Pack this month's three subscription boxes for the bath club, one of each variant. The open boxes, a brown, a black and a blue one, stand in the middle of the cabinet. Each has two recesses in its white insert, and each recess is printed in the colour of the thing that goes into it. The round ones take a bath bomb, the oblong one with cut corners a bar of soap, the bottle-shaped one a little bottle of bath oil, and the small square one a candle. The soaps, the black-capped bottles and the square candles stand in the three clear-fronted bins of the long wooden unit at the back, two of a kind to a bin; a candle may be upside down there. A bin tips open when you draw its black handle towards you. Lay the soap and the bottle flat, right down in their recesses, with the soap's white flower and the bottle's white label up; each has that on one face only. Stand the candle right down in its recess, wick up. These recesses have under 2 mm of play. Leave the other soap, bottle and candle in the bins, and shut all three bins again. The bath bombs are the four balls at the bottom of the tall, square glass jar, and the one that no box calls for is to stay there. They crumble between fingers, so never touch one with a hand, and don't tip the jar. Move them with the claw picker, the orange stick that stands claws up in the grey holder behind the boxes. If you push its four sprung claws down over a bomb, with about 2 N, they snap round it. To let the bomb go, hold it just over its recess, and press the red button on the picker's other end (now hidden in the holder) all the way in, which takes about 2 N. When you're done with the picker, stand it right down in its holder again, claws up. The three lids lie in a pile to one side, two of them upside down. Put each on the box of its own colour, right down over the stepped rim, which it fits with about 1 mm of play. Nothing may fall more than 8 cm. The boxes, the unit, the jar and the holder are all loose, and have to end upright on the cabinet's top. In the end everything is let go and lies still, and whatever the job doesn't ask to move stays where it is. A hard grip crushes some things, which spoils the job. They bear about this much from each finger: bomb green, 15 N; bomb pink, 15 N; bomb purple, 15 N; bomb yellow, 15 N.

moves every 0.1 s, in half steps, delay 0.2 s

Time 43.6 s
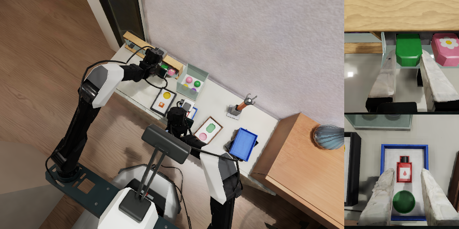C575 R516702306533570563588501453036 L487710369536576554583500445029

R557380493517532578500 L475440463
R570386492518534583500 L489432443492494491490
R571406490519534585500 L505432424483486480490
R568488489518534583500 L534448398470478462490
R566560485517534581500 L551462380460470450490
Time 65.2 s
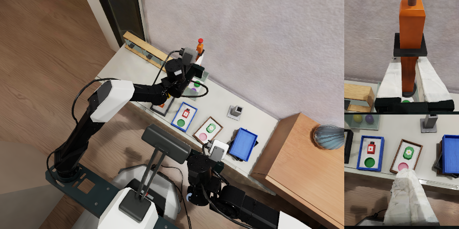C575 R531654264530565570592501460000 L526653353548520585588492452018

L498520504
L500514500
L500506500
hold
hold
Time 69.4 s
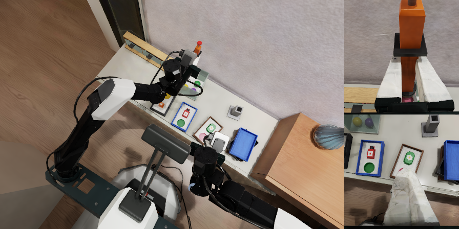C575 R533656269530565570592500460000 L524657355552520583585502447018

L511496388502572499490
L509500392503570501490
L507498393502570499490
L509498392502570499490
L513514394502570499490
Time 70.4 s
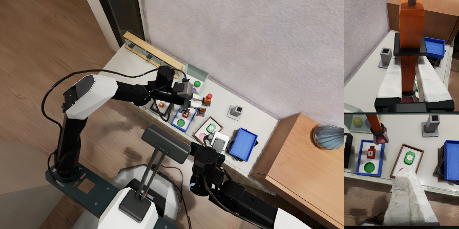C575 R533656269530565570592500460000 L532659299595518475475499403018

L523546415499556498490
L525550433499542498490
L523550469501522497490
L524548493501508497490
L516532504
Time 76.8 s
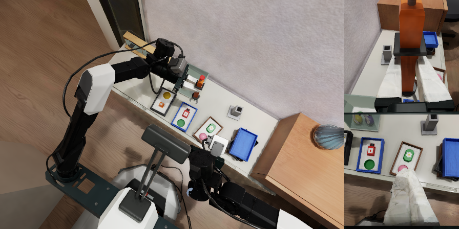C575 R532654266530565570592499461000 L525654319591518463463498407018

L471496602504474500490
L481506568502482499490
L488512542502490499490
L494520518
L499518505
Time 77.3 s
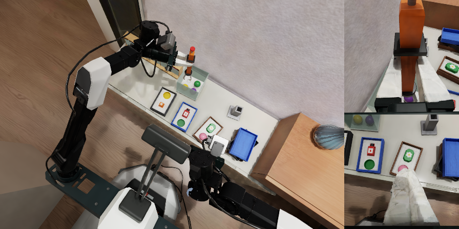C575 R532654266530565570592499461000 L518653343597518484483500401018

L500512500
L500506500
hold
hold
hold
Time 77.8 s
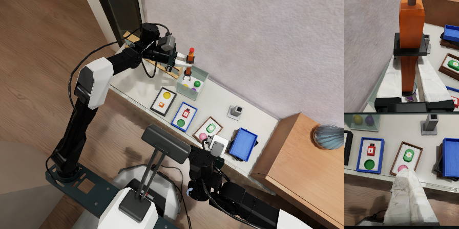C575 R532654266530565570592499461000 L518656344597518484484499401018

hold
hold
hold
L500512500
L498526501
L498552501
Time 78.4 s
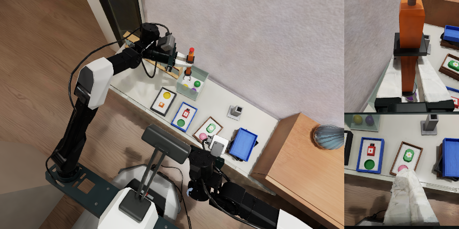C575 R532654266530565570592499461000 L518656344597518484484499401018

L498570501
L499590498
L499604498
L499588498
L500566500
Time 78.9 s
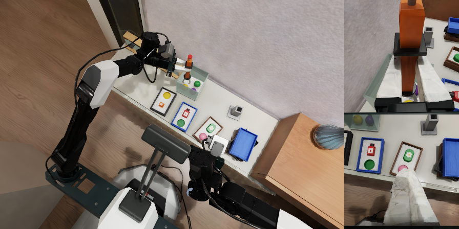C575 R532654266530565570592499461000 L518669344597517484484501401018

L500544500
L500530500
L500530500
L500532500
L500532500
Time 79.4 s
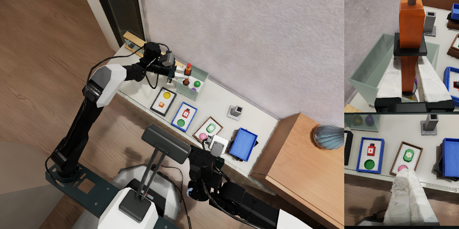C575 R532654266530565570592499461000 L518682344597517484484500401018

L500532500
L500522500
L500510500
L498504501
L498504501
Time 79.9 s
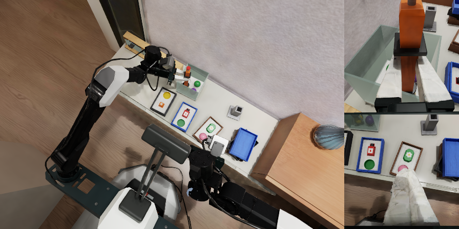C575 R532654266530565570592499461000 L518687344597517483483499401018

L498506501
L499506503
L499504503
hold
R488504519504494500500 L501470502
R475506536507488500500 L503440501
R456510567514478501500 L504402500
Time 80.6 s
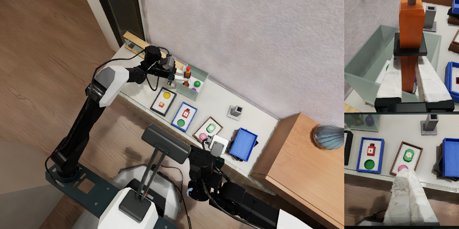C575 R532654267530564571592500461000 L518687344597517483483499401018

R440512590518470498500 L504374500504500495490
R432514607522468498500 L503362501506500494490
R428512616524464497500 L502366496504500495490
R429510621525464499500 L486378488504504495490
R431512622525464499500 L469386479504508495490
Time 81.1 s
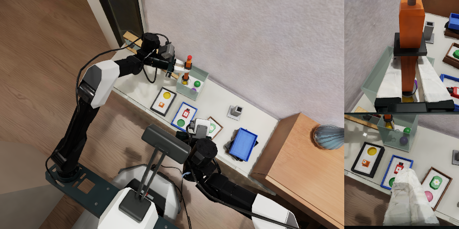C575 R517654287509552585599504487000 L517667345597520485486497401018

R432514619524466497500 L431446460504514495490
R434516615521466496500 L400502448504518495490
R449514590515474498500 L396566449499518503490
R468514566511482498500 L409590455499516503490
R479508543508488498500 L440594471497510502490
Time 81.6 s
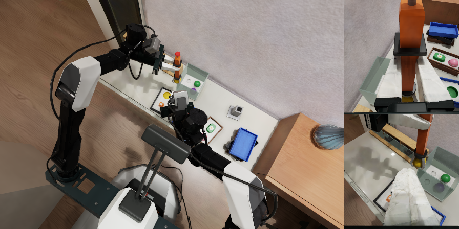C575 R499654314479533592598503521000 L503655337595517475475501403018

R487504532506492499500 L462590483495506503490
R493504516 L491564496
R500506507 L509552504499502498490
R501506502 L512532504
R501504502 L510522501
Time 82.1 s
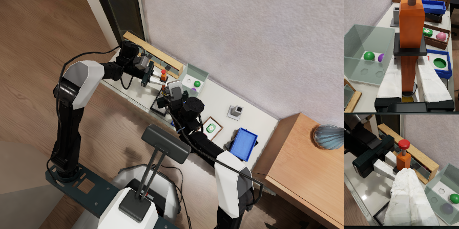C575 R494655322471527592596502529000 L492675332593519469469498405018

R501504502 L506508499
R501504502 L503500498
R501504502 L503496498
L503496498
L503496498
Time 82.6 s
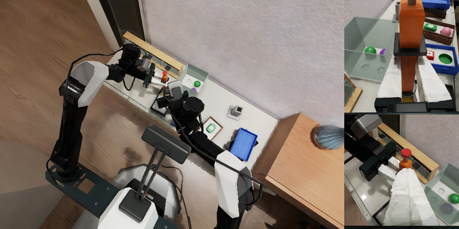C575 R495655323471528592596501529000 L493680334593519470470498405018

L503496498
L503496498
L503496498
hold
hold
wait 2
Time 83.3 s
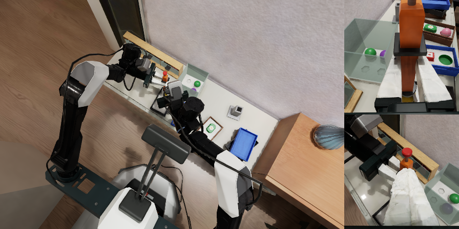C575 R495656323471528592596501529000 L493679333593518469469499405018

R494504520 L501506497
R490506541 L501512495
R485512556 L500514493
R483516560 L500514493
R487524541 L501510497
R494532518 L502506499
R499536505 L500504500
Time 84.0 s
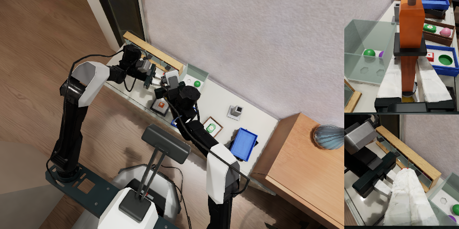C575 R492657333471528592595501530000 L494680332593517469468500405018

R501536502 L500504500
R499538498
R498540497
R498532497
R498520497
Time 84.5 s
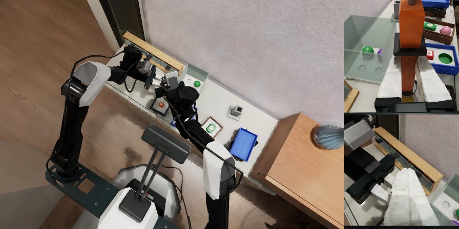C575 R492662335471525592596501530000 L494682332593518469469498405018

R499510498
R498510497
R499486498
R501464497497502499500
R503450486
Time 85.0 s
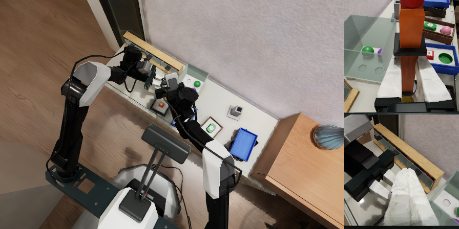C575 R492664335471526592596501530000 L494682332593518469469498405018

R504444476
R512450455
R518466437
R517480440
R514482454
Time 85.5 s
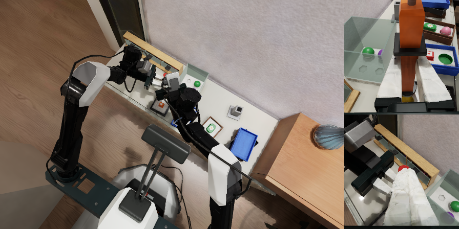C575 R494657329473529592596500528000 L494681332593518469469499405018

R509486469
R505488478
R503488489
R501488495
R501488497
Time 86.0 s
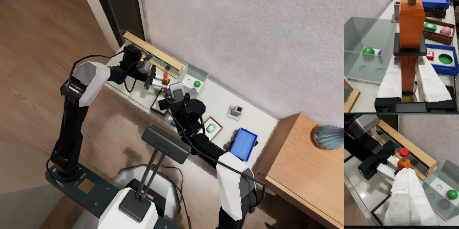C575 R496656321472529592596501529000 L494681332593518469469499405018

R501488497
R502488499
R502490499
R500492500
R499496498
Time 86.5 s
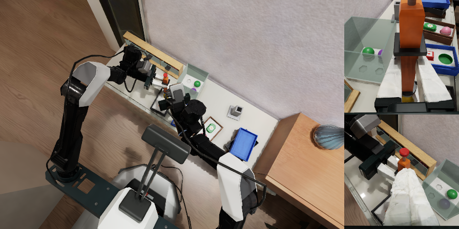C575 R496655320472529592596501529000 L494681332593518469469499405018

hold
hold
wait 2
L492476495
L485452491
L497416495502494499490
